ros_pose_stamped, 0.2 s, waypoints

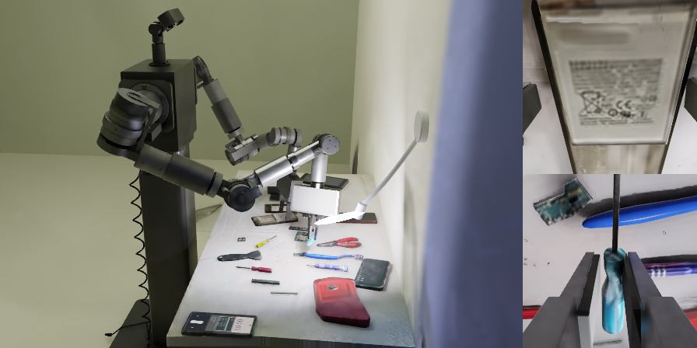R 516 -186 81, -6 -23 -97, 97 -24 0, 11. L 410 109 25, -13 -4 -99, 36 -93 -1, 74. Camera 511 -1777 869, -9 93 -34, 100 10 0
right_pose: {position: {x: 0.5163, y: -0.1856, z: 0.0812}, orientation: {x: 0.780, y: 0.614, z: -0.094, w: 0.072}}
right_gripper: {position: 0.0108}
left_pose: {position: {x: 0.4102, y: 0.1092, z: 0.0248}, orientation: {x: 0.981, y: 0.182, z: -0.067, w: 0.008}}
left_gripper: {position: 0.0740}

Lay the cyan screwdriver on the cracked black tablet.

right_pose: {position: {x: 0.5093, y: -0.1662, z: 0.0812}, orientation: {x: 0.822, y: 0.556, z: -0.102, w: 0.062}}
right_gripper: {position: 0.0000}
left_pose: {position: {x: 0.4102, y: 0.1092, z: 0.0548}, orientation: {x: 0.982, y: 0.177, z: -0.067, w: 0.012}}
left_gripper: {position: 0.0725}
